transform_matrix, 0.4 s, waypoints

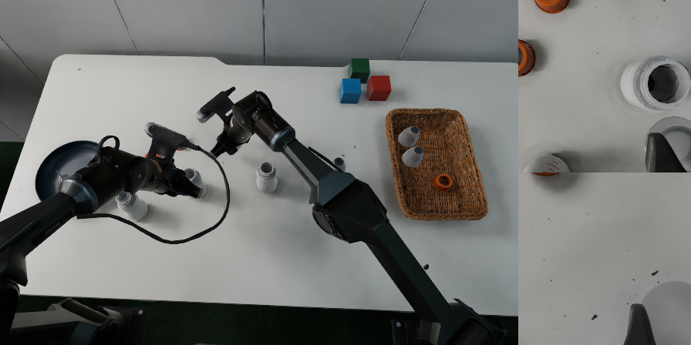R 450 103 50, 22 27 -94, 75 -66 -1, 43. L 294 206 145, 32 -12 -94, -37 -93 -1, 21. Camera -4 1 858, 41 4 -91, 4 -100 -2
right matrix: 0.623 0.751 0.218 0.450 0.701 -0.660 0.269 0.103 0.346 -0.015 -0.938 0.050; gripper: 0.043
left matrix: 0.872 -0.369 0.321 0.294 -0.348 -0.930 -0.122 0.206 0.343 -0.006 -0.939 0.145; gripper: 0.021

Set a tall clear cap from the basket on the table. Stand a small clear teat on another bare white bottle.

right matrix: 0.627 0.749 0.215 0.449 0.703 -0.663 0.258 0.100 0.336 -0.010 -0.942 0.051; gripper: 0.030
left gripper: 0.017
